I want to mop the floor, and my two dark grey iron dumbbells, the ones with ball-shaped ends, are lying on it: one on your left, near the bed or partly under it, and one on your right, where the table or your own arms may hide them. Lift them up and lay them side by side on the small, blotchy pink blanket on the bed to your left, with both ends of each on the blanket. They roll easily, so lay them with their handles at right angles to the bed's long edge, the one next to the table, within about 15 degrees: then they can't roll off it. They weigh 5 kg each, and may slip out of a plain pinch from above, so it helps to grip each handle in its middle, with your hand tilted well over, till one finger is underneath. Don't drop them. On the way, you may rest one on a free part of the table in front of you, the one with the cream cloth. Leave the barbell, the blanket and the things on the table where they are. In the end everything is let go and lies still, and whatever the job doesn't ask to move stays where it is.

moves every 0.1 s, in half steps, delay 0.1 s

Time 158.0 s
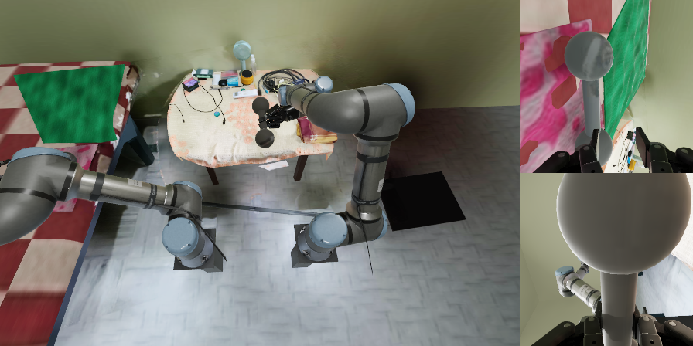C561 R498698423408506462506600500032 L249700370522545587499411546045

R461510530502494500490
R460512532502494500490
R460512532502494500490
R460514532
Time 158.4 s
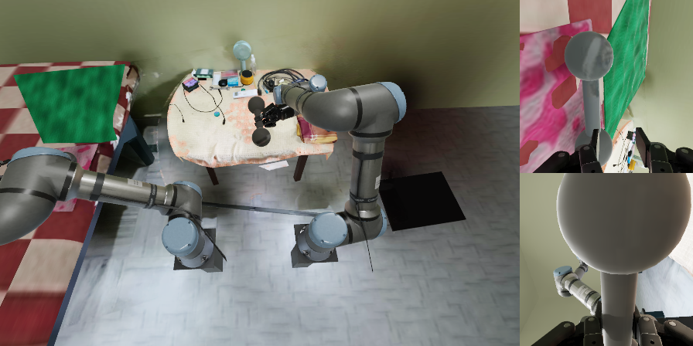C561 R494700426409506460506600500032 L249700370522545587499411546045

R462514532502494500490
R462514530
R462514532502494500490
R462514530502494500490
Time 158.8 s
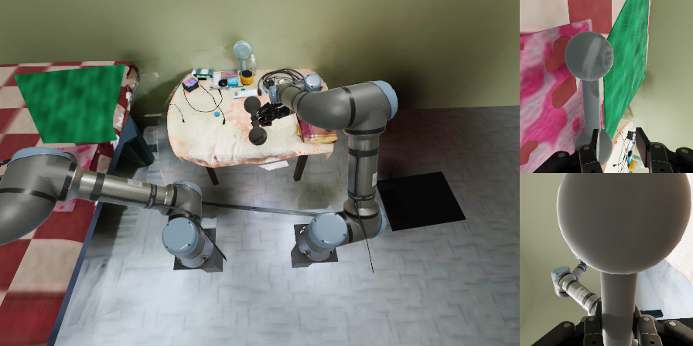C561 R490703429410506457506600500032 L249700370522545587499411546045

R462516530
R462518530500496500490
R465520529500496500490
R464520531
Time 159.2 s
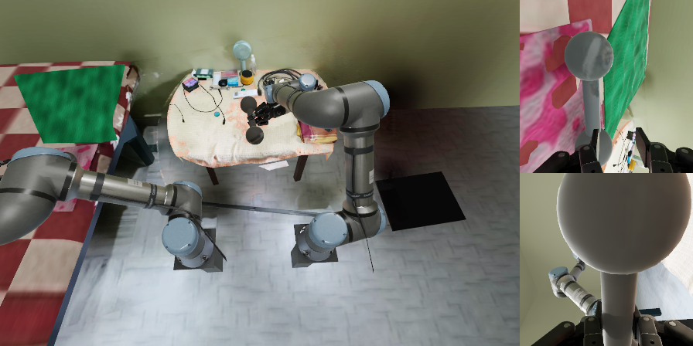C561 R486705432411506455506600500032 L249700370522545587499411546045

R464520531502496500490
R464520531
R464520531
R464520531502496500490
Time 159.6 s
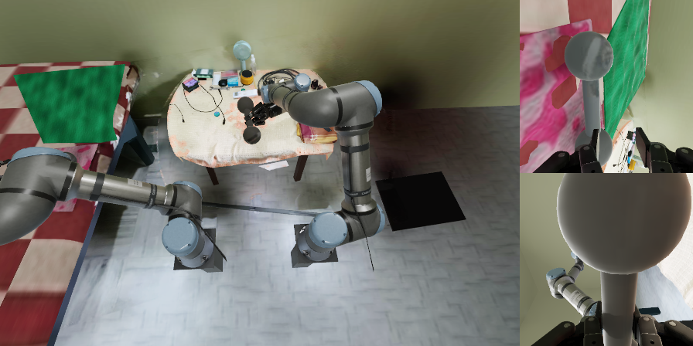C561 R482709435412506454507600500032 L249700370522545587499411546045

R467522529
R467524529503498496490
R469528527
R471530526503500494490
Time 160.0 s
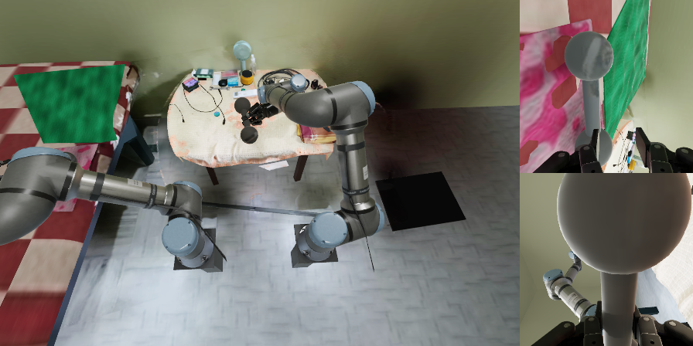C561 R478713438412507452507600500032 L249700370522545587499411546045

R471530526503500494490
R471530526503500492490
R472532524503500492490
R474530524503502492490
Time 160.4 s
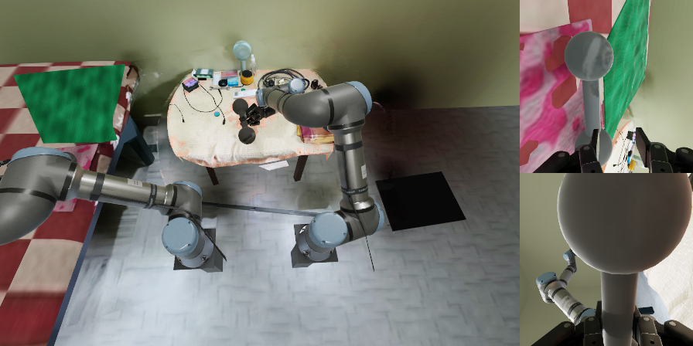C561 R475717441413510452510599501032 L249700370522545587499411546045

R478532521503502494490
R481534517503502494490
R486536514503502494490
R488536512
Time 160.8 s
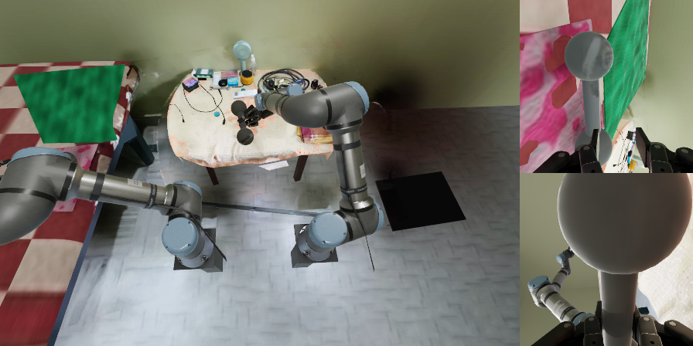C561 R473722442413513452514599502032 L249700370522545587499411546045

R490534512503502496490
R492524511
R492522509503500496490
R495520507503500494490
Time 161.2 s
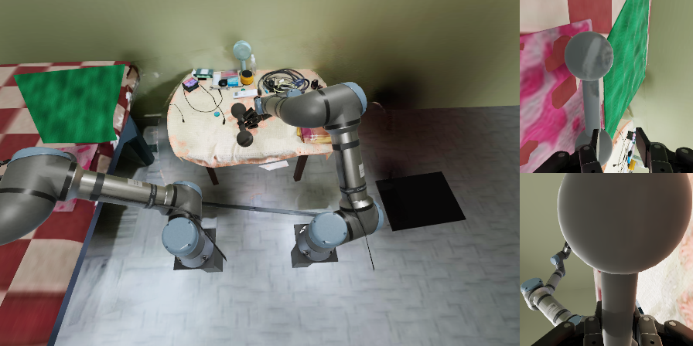C561 R472727443413515452516599502032 L249700370522545587499411546045

R495520507503500492490
R495518507503502492490
R495516507503502494490
R495514507503502494490
